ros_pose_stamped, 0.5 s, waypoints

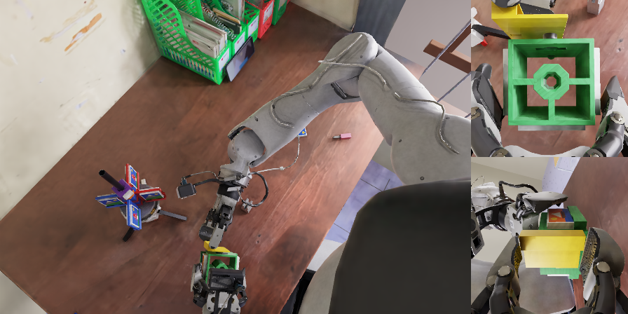R 310 -68 147, 1 99 -14, 31 -13 -94, 65. L 272 -21 119, 38 -76 -53, -93 -28 -25, 102. Camera 229 -14 903, 12 -34 -93, -94 -34 0
right_pose: {position: {x: 0.3099, y: -0.0675, z: 0.1474}, orientation: {x: -0.745, y: -0.116, z: -0.107, w: 0.648}}
right_gripper: {position: 0.0652}
left_pose: {position: {x: 0.2719, y: -0.0215, z: 0.1185}, orientation: {x: 0.665, y: -0.568, z: 0.446, w: 0.190}}
left_gripper: {position: 0.1024}

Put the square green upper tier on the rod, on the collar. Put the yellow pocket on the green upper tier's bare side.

right_pose: {position: {x: 0.3075, y: -0.0581, z: 0.1456}, orientation: {x: -0.745, y: -0.115, z: -0.105, w: 0.649}}
right_gripper: {position: 0.0246}
left_pose: {position: {x: 0.2721, y: -0.0212, z: 0.1184}, orientation: {x: 0.665, y: -0.567, z: 0.446, w: 0.190}}
left_gripper: {position: 0.0616}
